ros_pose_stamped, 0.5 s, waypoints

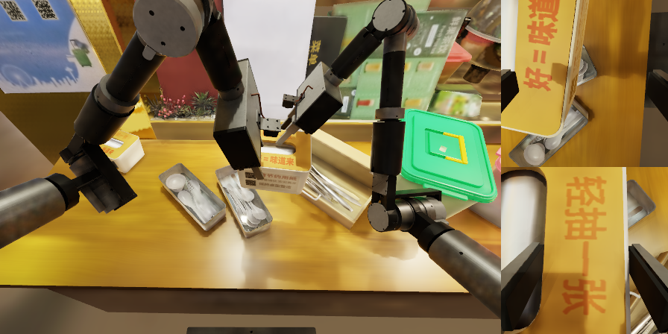R 578 -75 345, -2 52 -85, 98 -16 -12, 45. L 460 -16 390, 10 -26 -96, -99 1 -10, 70. Base. Head 0 50. Camera 146 -1 734, 64 0 -77, 0 -100 0
right_pose: {position: {x: 0.5782, y: -0.0747, z: 0.3452}, orientation: {x: -0.745, y: -0.610, z: -0.163, w: 0.215}}
right_gripper: {position: 0.0453}
left_pose: {position: {x: 0.4596, y: -0.0158, z: 0.3896}, orientation: {x: 0.691, y: -0.710, z: 0.128, w: 0.056}}
left_gripper: {position: 0.0700}
base: {forward: 0.0000, left: 0.0000, turn_left: 0.000}
head: {pan: 0.000, tilt: 0.868}

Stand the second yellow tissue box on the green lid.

right_pose: {position: {x: 0.7290, y: -0.3744, z: 0.3391}, orientation: {x: -0.958, y: -0.149, z: -0.227, w: 0.093}}
right_gripper: {position: 0.0007}
left_pose: {position: {x: 0.4598, y: -0.0155, z: 0.3894}, orientation: {x: 0.691, y: -0.710, z: 0.128, w: 0.056}}
left_gripper: {position: 0.0702}
base: {forward: 0.0002, left: -0.0004, turn_left: 0.002}
